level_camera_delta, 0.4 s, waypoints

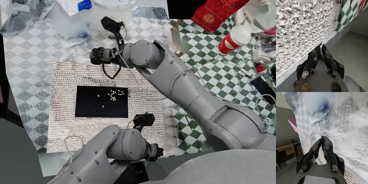R 14 718 350, -69 68 25, 73 66 20, 0. L 265 725 7, 68 73 -8, 73 -68 -3, 0. Camera 739, 25 93 29, 97 -26 0

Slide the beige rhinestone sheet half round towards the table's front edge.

R497504492500497498500 L507500504501499500500
